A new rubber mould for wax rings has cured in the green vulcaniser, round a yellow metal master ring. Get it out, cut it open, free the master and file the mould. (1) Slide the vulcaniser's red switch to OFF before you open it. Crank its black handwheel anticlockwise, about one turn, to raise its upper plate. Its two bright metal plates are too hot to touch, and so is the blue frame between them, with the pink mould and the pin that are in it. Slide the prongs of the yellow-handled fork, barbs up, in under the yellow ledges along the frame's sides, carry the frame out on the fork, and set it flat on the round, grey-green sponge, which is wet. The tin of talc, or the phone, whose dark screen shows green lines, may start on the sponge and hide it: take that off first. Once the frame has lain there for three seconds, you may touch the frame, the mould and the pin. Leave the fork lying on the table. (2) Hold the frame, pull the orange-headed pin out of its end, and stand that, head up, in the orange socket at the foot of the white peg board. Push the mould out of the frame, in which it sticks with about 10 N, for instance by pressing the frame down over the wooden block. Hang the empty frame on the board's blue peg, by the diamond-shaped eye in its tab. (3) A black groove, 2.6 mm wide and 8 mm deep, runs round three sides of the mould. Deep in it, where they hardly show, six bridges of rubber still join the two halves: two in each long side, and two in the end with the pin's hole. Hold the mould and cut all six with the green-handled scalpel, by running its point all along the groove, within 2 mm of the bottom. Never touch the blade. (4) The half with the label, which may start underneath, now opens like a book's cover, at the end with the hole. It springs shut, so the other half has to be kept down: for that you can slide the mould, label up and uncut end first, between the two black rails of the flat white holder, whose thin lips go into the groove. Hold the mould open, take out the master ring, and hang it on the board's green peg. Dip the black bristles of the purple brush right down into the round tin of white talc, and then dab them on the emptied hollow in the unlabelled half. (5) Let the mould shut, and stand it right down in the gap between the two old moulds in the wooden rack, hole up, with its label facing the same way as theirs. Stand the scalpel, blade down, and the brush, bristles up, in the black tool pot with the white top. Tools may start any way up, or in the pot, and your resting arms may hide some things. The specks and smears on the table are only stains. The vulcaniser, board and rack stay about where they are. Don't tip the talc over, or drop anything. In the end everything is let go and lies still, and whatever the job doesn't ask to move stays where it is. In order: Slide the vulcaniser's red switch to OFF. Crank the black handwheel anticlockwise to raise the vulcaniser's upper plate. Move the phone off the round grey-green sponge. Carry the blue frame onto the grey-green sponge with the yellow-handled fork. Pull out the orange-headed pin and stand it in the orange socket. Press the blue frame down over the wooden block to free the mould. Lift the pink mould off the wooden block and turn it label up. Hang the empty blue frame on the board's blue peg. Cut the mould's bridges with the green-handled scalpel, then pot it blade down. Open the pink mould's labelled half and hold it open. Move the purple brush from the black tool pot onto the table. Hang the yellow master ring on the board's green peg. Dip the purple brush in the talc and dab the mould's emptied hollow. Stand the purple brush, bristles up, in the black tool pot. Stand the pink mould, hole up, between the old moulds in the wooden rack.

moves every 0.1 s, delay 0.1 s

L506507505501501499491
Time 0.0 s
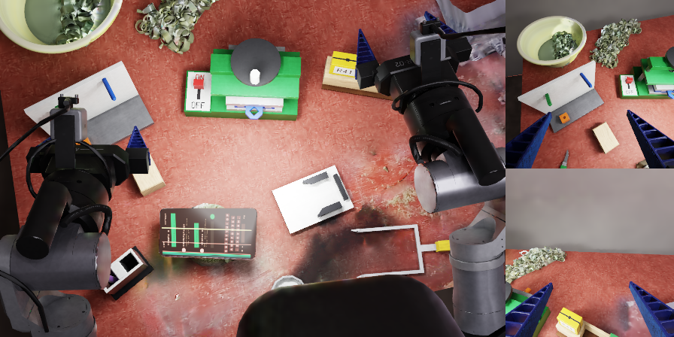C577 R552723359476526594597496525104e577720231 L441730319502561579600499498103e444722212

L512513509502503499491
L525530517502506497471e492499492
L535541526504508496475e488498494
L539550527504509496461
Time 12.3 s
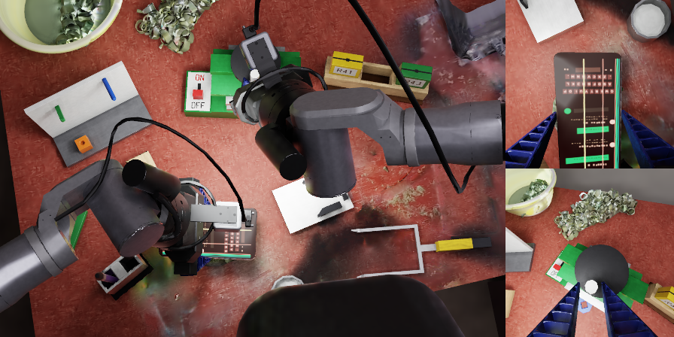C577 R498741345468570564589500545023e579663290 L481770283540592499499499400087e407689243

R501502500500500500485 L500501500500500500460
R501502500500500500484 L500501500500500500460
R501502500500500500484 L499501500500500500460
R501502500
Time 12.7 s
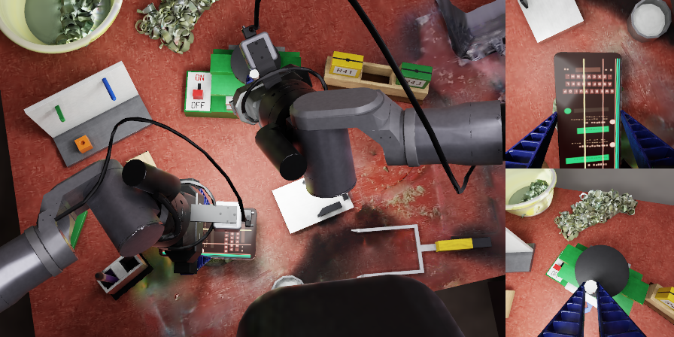C577 R498741345467569564589500545016e579663290 L481770283540592499499499400086e407689243

R502502500
R502501500
R502501500
R502501500
R502501500
R502501500
R502501500
R501501500
hold
R502501500
R502501500
hold
R504501500 L500493500
R506501500 L500486500
R510501502 L502484494
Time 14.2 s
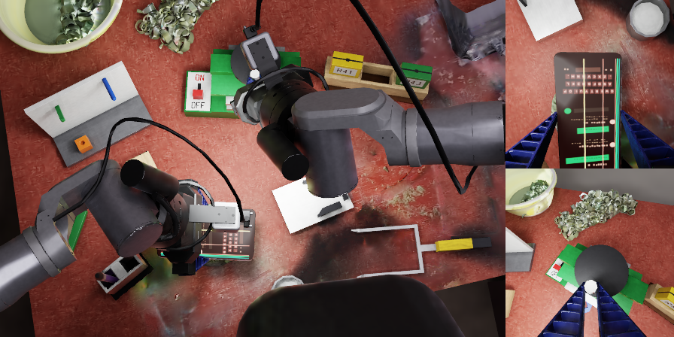C577 R499741345467569564589500546016e580663289 L480769283539592498499499400086e406689242

R514501503 L503485488501499500490
R516501507 L502496463501496500490
R515501510 L501504443501495499490
R512500513 L500513433499493499490
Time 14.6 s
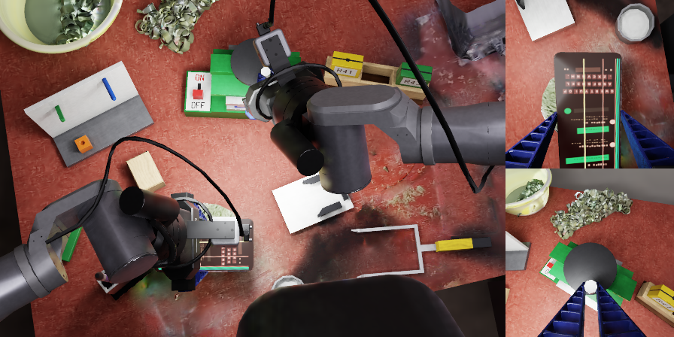C577 R503741346467569564589501546016e583662289 L479766274538592502504501400086e402687236

R510500515 L498516438499490499490
R507499516 L496517462499491499490
R503500514 L493518487498492499490
R500500515 L495510502500495499490
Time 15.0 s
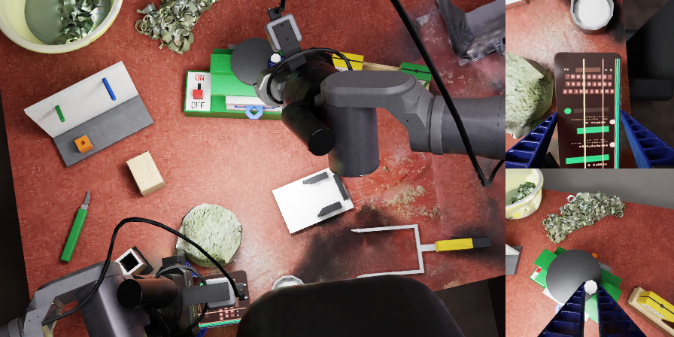C577 R507741352467569564589500545016e584661289 L477773254538592506517500401086e397689221

R497500515 L498503501e501504494
R494500513 L502498501e502504496
R492500512 L503498501
R489500510 L503498501
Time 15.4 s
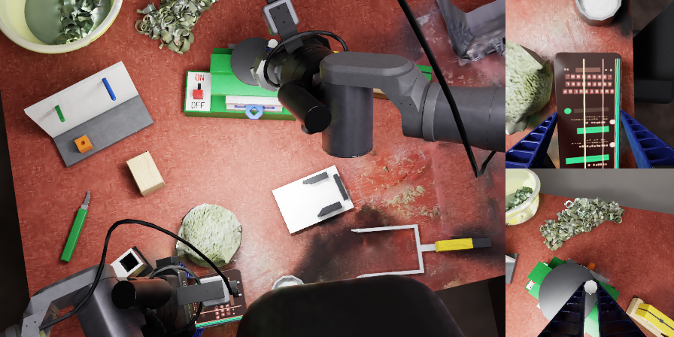C577 R505740358467569564589500545016e581660289 L476775254538592507520499402086e397689218

R488500509 L503498501
R486500506 L502499501
R486500504 L502499501
R486500500
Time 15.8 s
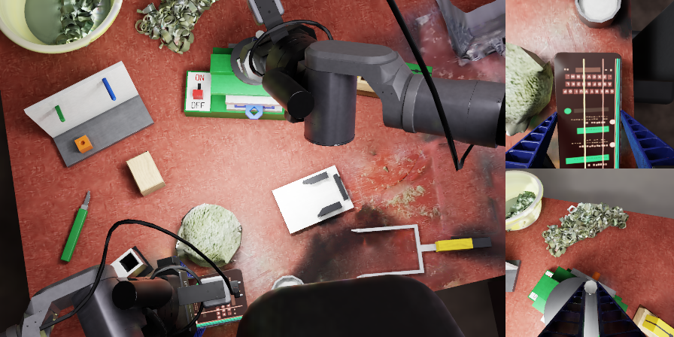C577 R500740361467569564589500546016e575661290 L476775254539592507520500402086e397690218

R486500498
R486500495
R485500492
R500500500
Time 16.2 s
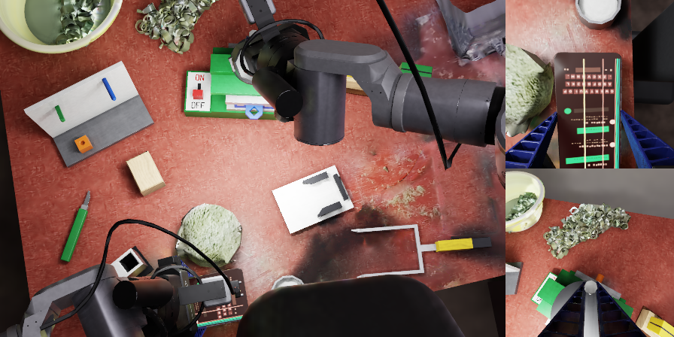C577 R497740361468569565590500544016e573661291 L477774255539592508520500402086e398690218

R500500500500500500490
R505501502500503499490
R499500501
hold
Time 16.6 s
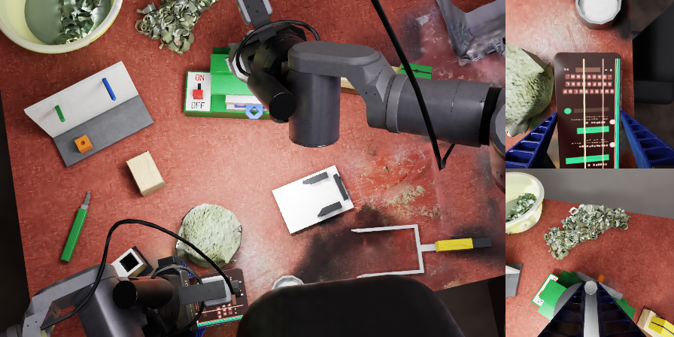C577 R497740361469569565590499543016e572661291 L477774255539592508520500402086e398690218

hold
hold
hold
R500500500 L500503499
R498500499 L500506498
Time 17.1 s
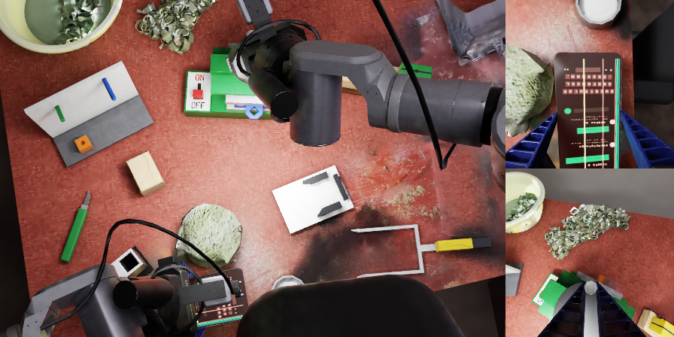C577 R497740361469569565590500544016e572661291 L477774255539592508520500402086e398690218

R495500498500499500490 L500510497498500500490
R491500496 L500513496
R489500493 L500510498
R488500491500498500490 L499507498
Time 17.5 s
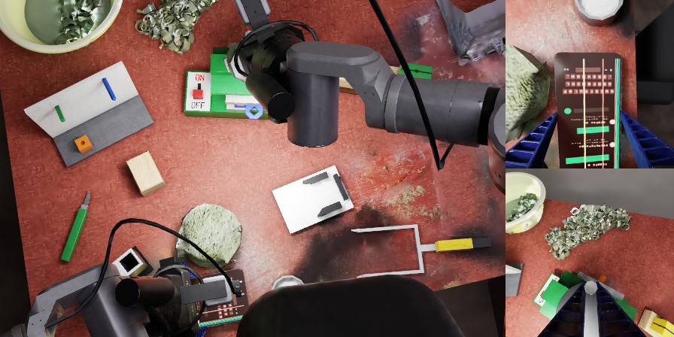C577 R496740361469569565590499544016e571661291 L477778255539592507520499402086e399691218

R487500488499497500490 L499504497499500500514
R487500485 L499502497499500500512
R489500484 L500501498500500500510
R494500486 L500501498
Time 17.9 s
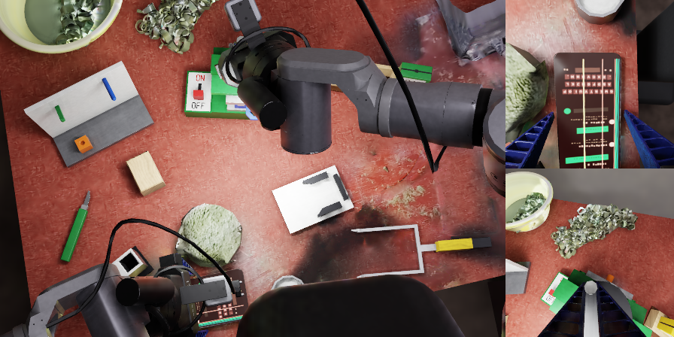C577 R492739358467569564589500545016e570661291 L477779255539592507520499402096e399691218

R498500487 L496492497
R500501487 L492484496
R502501489 L485473503
R503501489 L481466507
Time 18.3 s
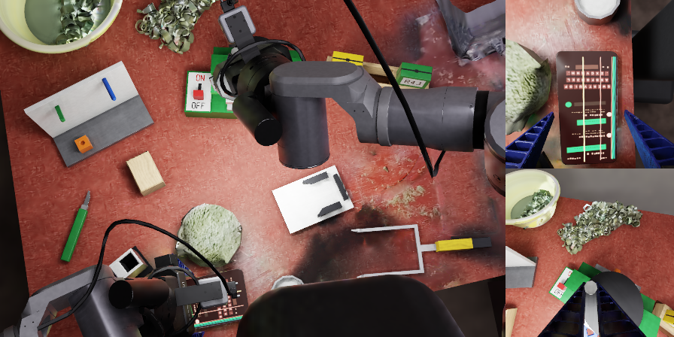C577 R491739353467569564589500546016e570661291 L475774254539592506520498402097e396687218

R505501489 L472463527
R507501489 L467463541
R508501490 L463464551
R509501491 L463465550e496473510
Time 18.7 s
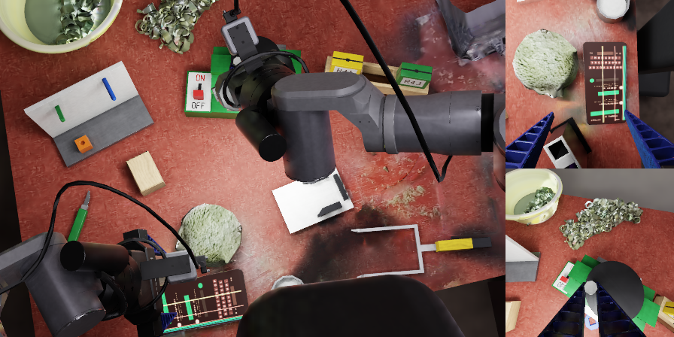C577 R492738349467569564589500546016e573661291 L464759264540592505519497402097e390672222

R511501493 L462465550e498480509
R512501494 L462464549
R513501495 L463465548
R514501497 L464466546
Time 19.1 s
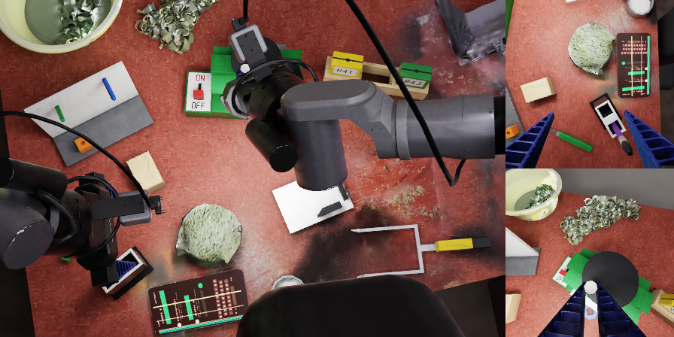C577 R495738346466569564589501546016e576660290 L449744283539592505519498402097e390663226

R514501498 L473475534
R514501500 L483484523
R514501502 L492493510
R514501503 L497497504
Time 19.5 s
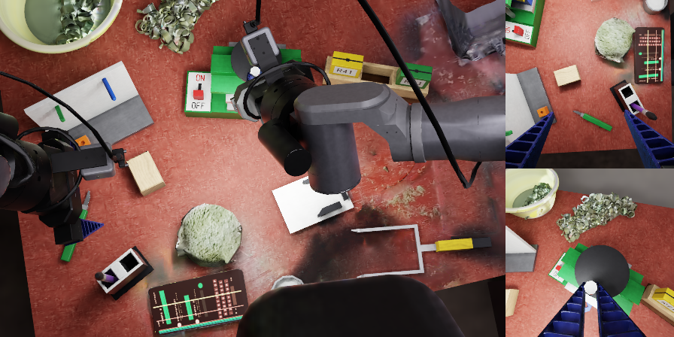C577 R499738345466570563589501546016e580660290 L440735295539592507520499402097e391662231

R512501504 Le501506501
R510501504 Le501507501
R508501503 L499502499
R506502503 L498502500
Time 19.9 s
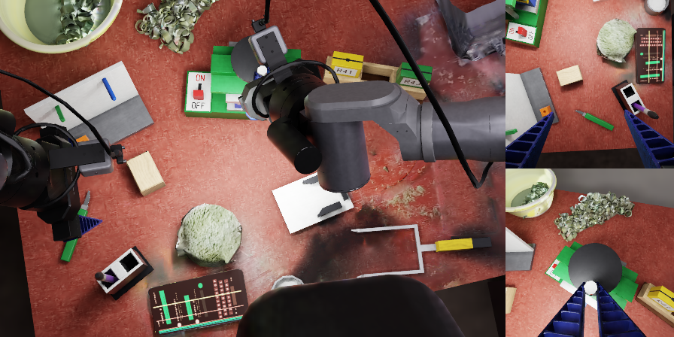C577 R501738345466570563589501547016e582659289 L440734295539592507520499402097e391663231

R505502503
R504502503
R504502503
R505502503
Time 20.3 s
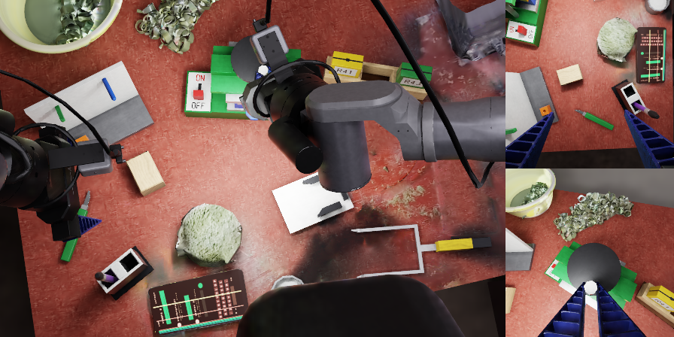C577 R502738345466570563589501546016e583659289 L440735295539592507520499402097e391663231

R504502503
R504502503
R505502503
R505502503
R504502503
R504502503
R504502503
R504502503501501499525
R504502503501501499525
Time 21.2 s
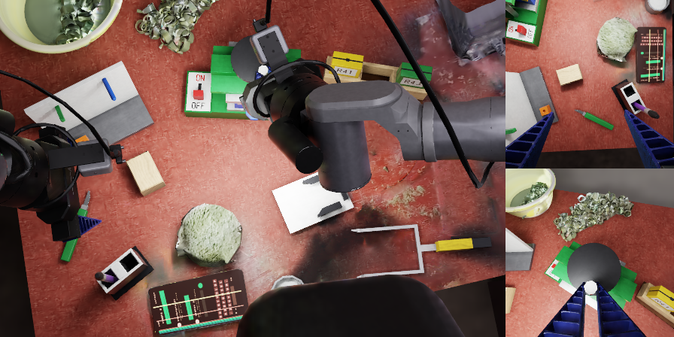C577 R502738345466570564589500546018e583659289 L440735295539592507520499402097e391663231

R503501501500500500519
R498497500
R498498500
R498498499
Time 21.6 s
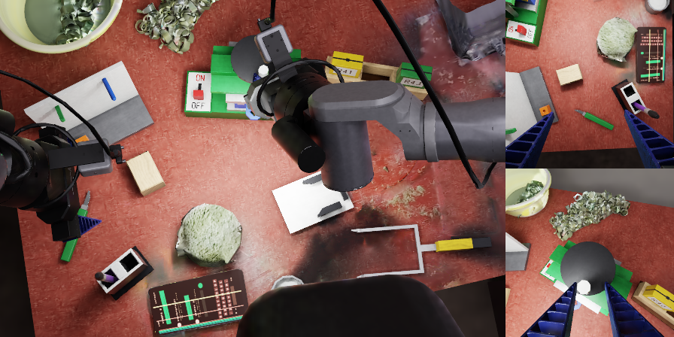C577 R503739346467570564589500545039e583659289 L440735295539592507520499402097e391663231

R498498499
R502492493
R506485487
R512487482501497501500
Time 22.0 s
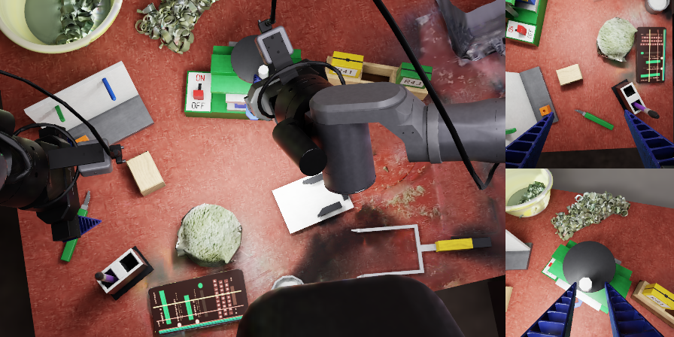C577 R504736344467570564589500546039e586658288 L440735295539592507520499402097e391663231

R516491479501495501500
R533508469503487503500
R546520462505478506500
R547528463501482503500
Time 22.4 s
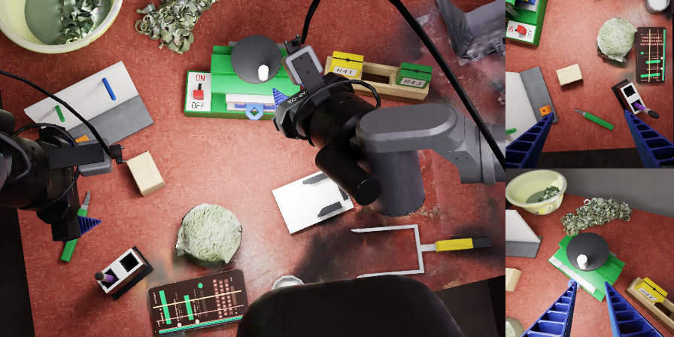C577 R514734335454564562581500559039e600656282 L440735295539592507520499402097e391663231

R534520472500488502500
R526513477500489502500
R529515478500489501500
R529515480500489501500
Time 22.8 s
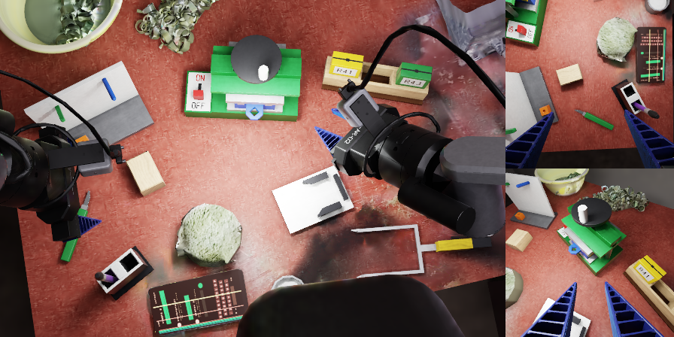C577 R527741324440561552567502575039e618656268 L440735295539592507520499402097e391663231

R530514481500490500500
R530513482500490500500
R530513482500490500500
R542519474499486498500
